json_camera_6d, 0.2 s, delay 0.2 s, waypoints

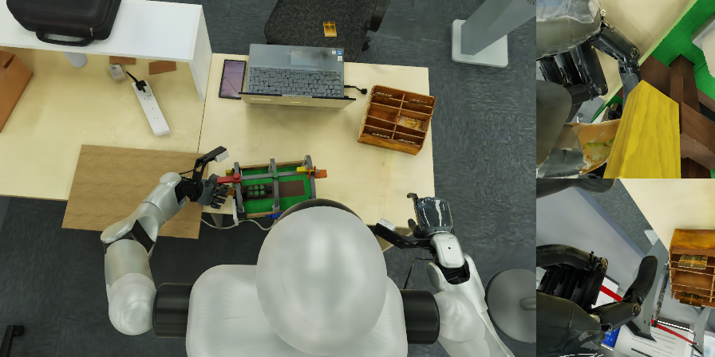R 397 89 1169, -4 -10 99, -8 -99 -10, 58, tips 24 99 131, 18 162 138, 2 107 74, -19 110 78, -39 109 74. L -98 42 1330, 94 35 -3, 2 -14 -99, 2, tips 56 -120 108, 53 -130 124, 28 -105 67, 7 -114 72, -12 -119 68. Camera 1323, 0 -33 -94
{"right": {"position": [0.397, 0.089, 1.169], "rotation": [-0.996, 0.087, -0.030, -0.083, -0.991, -0.103], "gripper": 0.058, "thumb": [0.024, 0.099, 0.131], "index": [0.018, 0.162, 0.138], "middle": [0.002, 0.107, 0.074], "ring": [-0.019, 0.110, 0.078], "little": [-0.039, 0.109, 0.074]}, "left": {"position": [-0.098, 0.042, 1.330], "rotation": [0.347, -0.928, 0.134, 0.020, -0.136, -0.991], "gripper": 0.002, "thumb": [0.056, -0.120, 0.108], "index": [0.053, -0.130, 0.124], "middle": [0.028, -0.105, 0.067], "ring": [0.007, -0.114, 0.072], "little": [-0.012, -0.119, 0.068]}}

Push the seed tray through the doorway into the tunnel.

{"right": {"position": [0.397, 0.090, 1.169], "rotation": [-0.996, 0.088, -0.029, -0.084, -0.991, -0.101], "gripper": 0.059, "thumb": [0.024, 0.099, 0.131], "index": [0.018, 0.161, 0.138], "middle": [0.002, 0.107, 0.074], "ring": [-0.019, 0.110, 0.078], "little": [-0.039, 0.109, 0.074]}, "left": {"position": [-0.098, 0.041, 1.334], "rotation": [0.350, -0.928, 0.123, 0.030, -0.120, -0.992], "gripper": 0.003, "thumb": [0.056, -0.120, 0.108], "index": [0.053, -0.130, 0.124], "middle": [0.028, -0.105, 0.067], "ring": [0.007, -0.114, 0.072], "little": [-0.012, -0.119, 0.068]}}
